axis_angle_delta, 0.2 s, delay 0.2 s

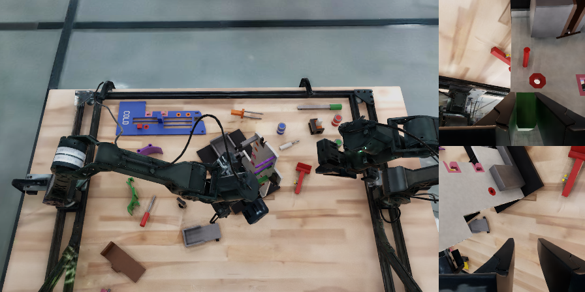R 9 -236 219, 2 58 -82, -3 -82 -58, 19. L 6 -78 141, 33 -64 -69, 88 48 -3, 15. Camera -310 11 1041, 43 1 -90, 0 -100 -1

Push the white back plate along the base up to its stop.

right position: 0.0 0.0 0.0; rotation: 0.84 -0.11 -0.53 0.1; gripper: 2.0
left position: 0.7 0.4 0.0; rotation: 0.57 -0.56 0.60 0.5; gripper: 1.4
